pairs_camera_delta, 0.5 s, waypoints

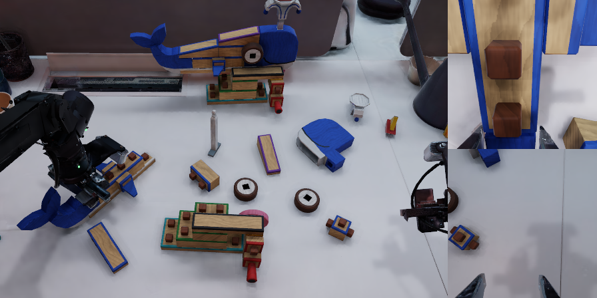R 334 94 631, -7 9 99, 100 -6 7, 39. L -275 97 778, -1 64 77, 78 48 -39, 40. Camera 707, 1 -64 -77

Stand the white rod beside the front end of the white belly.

R: rotation rx=-0.1 ry=-0.1 rz=+0.0 grip=-1 | L: position x=+21 y=-46 z=-41 rotation rx=+8.2 ry=-0.6 rz=-2.6 grip=-14
